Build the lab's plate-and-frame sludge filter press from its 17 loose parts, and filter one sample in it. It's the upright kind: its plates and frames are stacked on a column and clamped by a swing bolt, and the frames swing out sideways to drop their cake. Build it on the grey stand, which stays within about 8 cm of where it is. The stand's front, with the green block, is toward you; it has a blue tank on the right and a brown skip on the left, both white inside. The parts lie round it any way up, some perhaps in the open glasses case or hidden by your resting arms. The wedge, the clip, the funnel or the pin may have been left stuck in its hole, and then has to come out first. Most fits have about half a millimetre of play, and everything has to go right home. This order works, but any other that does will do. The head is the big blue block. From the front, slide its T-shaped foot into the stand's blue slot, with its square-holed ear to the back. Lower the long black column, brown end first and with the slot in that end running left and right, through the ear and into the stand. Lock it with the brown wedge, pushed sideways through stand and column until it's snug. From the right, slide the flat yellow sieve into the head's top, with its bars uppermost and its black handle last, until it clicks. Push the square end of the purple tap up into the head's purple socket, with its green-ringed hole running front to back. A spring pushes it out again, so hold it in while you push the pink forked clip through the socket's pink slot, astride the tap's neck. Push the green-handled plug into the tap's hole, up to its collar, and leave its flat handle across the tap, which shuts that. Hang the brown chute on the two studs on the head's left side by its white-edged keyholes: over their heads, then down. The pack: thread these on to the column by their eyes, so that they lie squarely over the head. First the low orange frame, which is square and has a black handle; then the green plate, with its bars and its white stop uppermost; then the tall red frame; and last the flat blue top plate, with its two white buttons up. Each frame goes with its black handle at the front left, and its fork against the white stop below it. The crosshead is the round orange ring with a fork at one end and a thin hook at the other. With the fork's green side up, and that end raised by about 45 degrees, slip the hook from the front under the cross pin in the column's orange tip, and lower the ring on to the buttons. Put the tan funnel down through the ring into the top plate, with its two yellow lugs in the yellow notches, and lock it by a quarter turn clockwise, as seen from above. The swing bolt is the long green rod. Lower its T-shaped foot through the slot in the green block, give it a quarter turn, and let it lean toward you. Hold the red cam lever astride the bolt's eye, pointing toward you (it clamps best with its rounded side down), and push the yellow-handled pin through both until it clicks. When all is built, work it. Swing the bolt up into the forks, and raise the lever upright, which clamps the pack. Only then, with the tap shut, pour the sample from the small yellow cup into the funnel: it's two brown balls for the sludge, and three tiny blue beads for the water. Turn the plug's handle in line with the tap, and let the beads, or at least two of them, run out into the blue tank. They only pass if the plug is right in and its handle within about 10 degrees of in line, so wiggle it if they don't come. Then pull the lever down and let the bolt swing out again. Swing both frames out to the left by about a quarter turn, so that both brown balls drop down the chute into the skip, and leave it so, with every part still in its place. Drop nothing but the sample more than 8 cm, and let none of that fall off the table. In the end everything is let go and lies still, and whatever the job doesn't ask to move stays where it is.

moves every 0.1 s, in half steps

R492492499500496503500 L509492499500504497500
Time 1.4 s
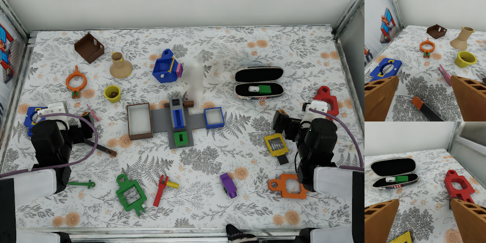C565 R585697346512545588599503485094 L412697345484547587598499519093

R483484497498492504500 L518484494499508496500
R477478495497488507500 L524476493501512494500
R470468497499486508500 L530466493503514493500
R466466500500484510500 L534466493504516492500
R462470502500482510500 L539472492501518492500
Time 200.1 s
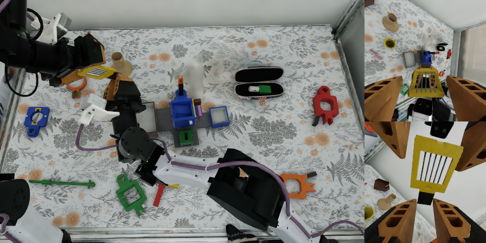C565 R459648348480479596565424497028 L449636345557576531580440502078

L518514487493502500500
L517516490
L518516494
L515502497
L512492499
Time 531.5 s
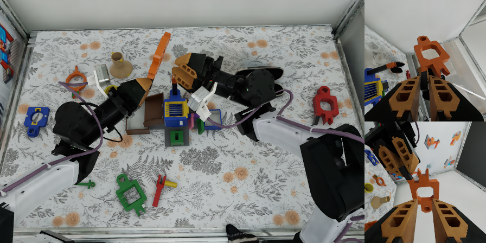C565 R494639350407478530526404512024 L480644342576489564512406469011

R515502507468506503500
R516502506463506504500
R519504506459508505500
R521508505457508506500
R522510504455508505500 L502506496503498515490
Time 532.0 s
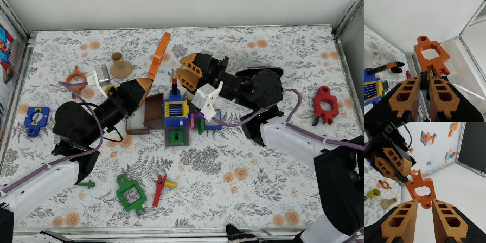C565 R496636348408480534529408525024 L480644342576489564512406469011

R522514504453508507500 L504512492508496531490
R524518503450508506500 L507518490509496543490
R524520503450508506500 L506526491509494550490
R524522503450508506500 L508540494507492554490
R524526503449510507500 L510552493505490558490
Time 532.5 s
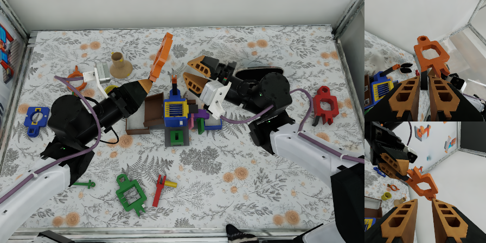C565 R501636346410485541534418545024 L480642340576499565532413462011

R526530501449510507500 L509556491505490558490
R524532500447508508500 L506554491505490558490
R527534500447508508500 L504548492507490559490
R528534497445508510500 L503544493507490559490
R528538495443508509500 L500544493507488559490
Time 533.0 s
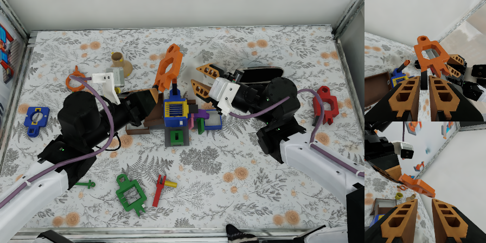C565 R505639343412492547540435564024 L483648338571520568559431459011

R528540495440508509500 L500542493507488559490
R530546493438508510500 L497542492509488560490
R531550492438508510500 L495540493510488559490
R532558490435508509500 L493538493510488559490
R529558489435508509500 L493536493510488559490
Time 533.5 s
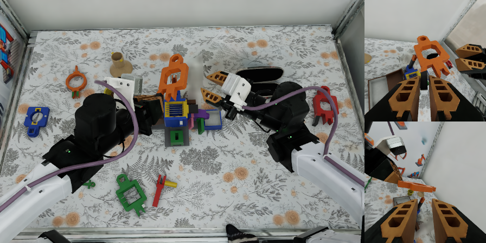C565 R511644341414503551546461580024 L484653335558537572580458457011

R530558486437508511500 L493534493511488556490
R528560485437506511500 L492534496511486556490
R530566483437506511500 L492538496509486557490
R529566482437506511500 L492540499509486557490
R525570477438504510500 L491550504504488544490
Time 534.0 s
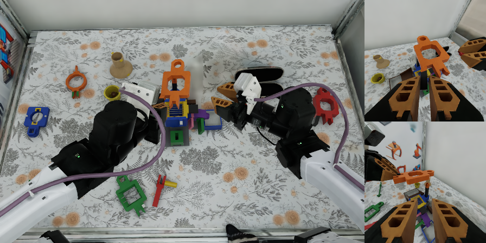C565 R519654338418517555555497583024 L485654332542546578590491457011

R523572474439500511500 L489560508500488532490
R522578472439498514500 L489554508498490521490
R519578472442498515500 L493548505496494515490
R510562473454496511500 L498546501495496511490
R504556478464494508500 L500546500494496509490
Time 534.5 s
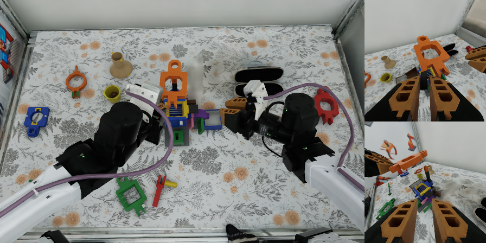C565 R524665335419527552558525577024 L484655333536547580591499459011

R500550480470494507500 L500546500494496509490
R500554483473494507500 L500546500493496507490
R500552486476494505500 L500540500495498506490
R499546488479492505500 L500526500
R499534491483492504500 L501506502
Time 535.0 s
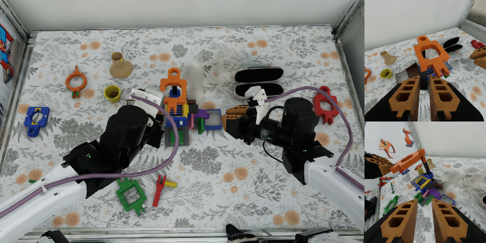C565 R526672333419531549558537573024 L483662333533552579592502460011

R496530491486492505500 L502494503
R495532489488492504500 L502492503
R495534489488492504500 L502494503
R497528492491494504500
R495518493493494505500
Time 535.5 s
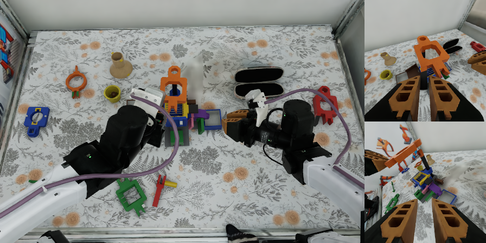C565 R526676332419534548558542570024 L484661333534550580592501461011

R492510496498492504500
R492506499500492503500
R492506499500492503500
R492504499500492503500
R494502499500494503500
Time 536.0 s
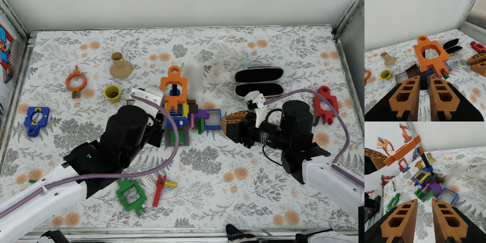C565 R526678332418534546557544570024 L484661333534550580592501461011

R496496501
R498494501
R498496501
R500496503
hold
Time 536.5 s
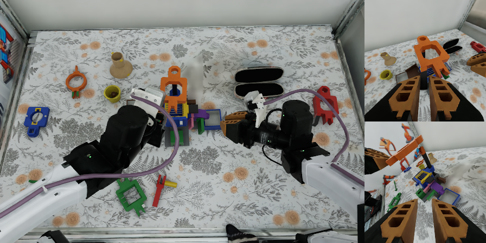C565 R525678331417533544555544571024 L484661333534550580592501461011

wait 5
L499502498
L499504498
L499508498497498500490
L497510500
L497514500
L496514498
L496512498
L496512498
L496512498
L496512498
L496512498
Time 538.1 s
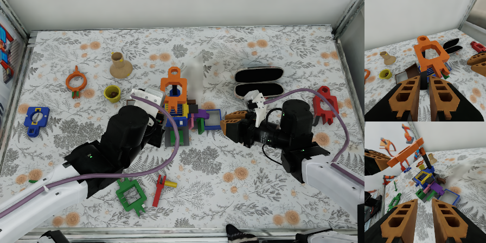C565 R525677332417533545555544571024 L484662333533551579592501461011

L496510498
L497506500
hold
hold
hold
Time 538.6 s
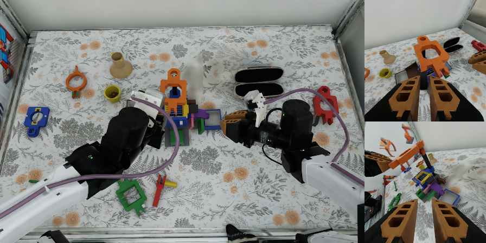C565 R525677332417533545555544571024 L484663333533551579592501461011

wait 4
L498502501
L498506501
L501508502
L503510500
L503508500
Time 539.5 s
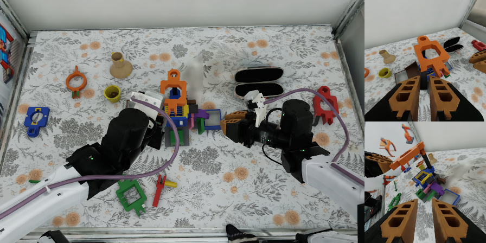C565 R525677332417533545555544571024 L483664333533551579592501461011

L501512502
L501512502
L503514500
L503516500
L503512500
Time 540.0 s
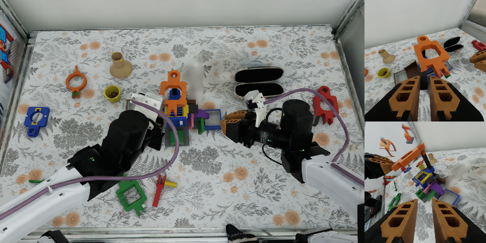C565 R525677332417533545555544571024 L483666333533550580592500461011

L503510500
L503506500
L501504502
L501504502
L503506500
L502504499
hold
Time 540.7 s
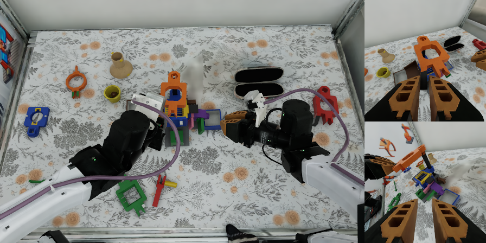C565 R525677332417533545555544571024 L484667333533551579592501461011

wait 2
L500512500
L500522500
L502532499
L503534500
L503534500
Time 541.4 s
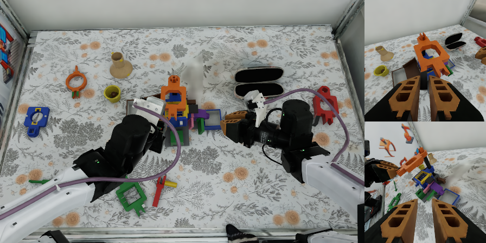C565 R526677332417533545555544571024 L483672333533551579592501461011

L503532500
L503532500
L503532500
L503534500
L503532500
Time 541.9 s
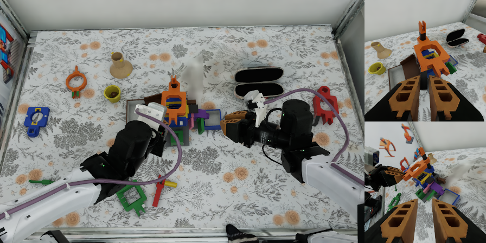C565 R526677332417533545555544571024 L483679333533551580592501462011

L501522502
L501518502
L501516502
L501520502
L501516502
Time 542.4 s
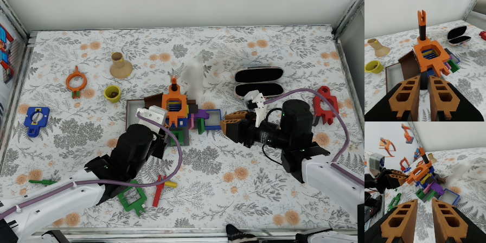C565 R526677332417533545555544571024 L483683333533551580592501462011

L500514500
L500510500
L500512500
L500516500
L500512500
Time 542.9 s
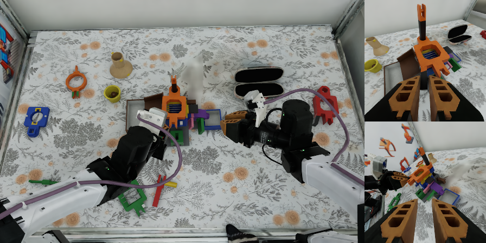C565 R526677332417533545555544571024 L483685333533551580592501462011

L500508500
L500504500
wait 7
L504502499497496500490
L506502498497492500490
L510502497497488500490
L510504497498486501490
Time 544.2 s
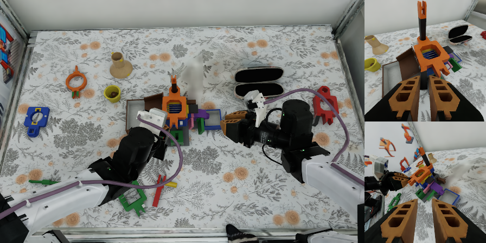C565 R526677332417533545555544571024 L484686333532550580593499463011

L510504497498484501490
L512504496497484502490
L509504499497486502490
L506504498497490502490
L502502499495494503490
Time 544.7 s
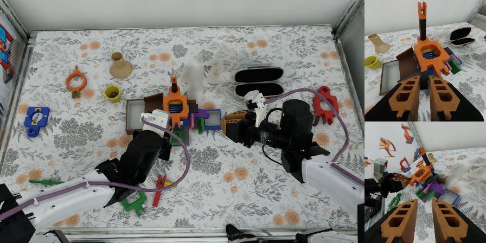C565 R526677332417533545555544571024 L485686333528549583595499469011

L502504499495494503490
L502502499496496505490
L502504499496496505490
L502504499496496505490
hold
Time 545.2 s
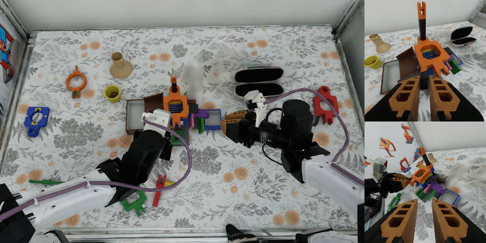C565 R526677332417533545555544571024 L486686333526550583595500470011

L500504500
L500504500
L499504498
L497504500
L497504500
L497504500
L500502500500500500514
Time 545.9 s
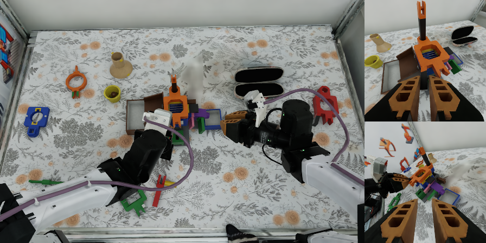C565 R526677332417533545555544571024 L486686333525551582596501471012

L501500502502500499510
L501500502502500499508
L501490502
L501484502
L501484502506502501500
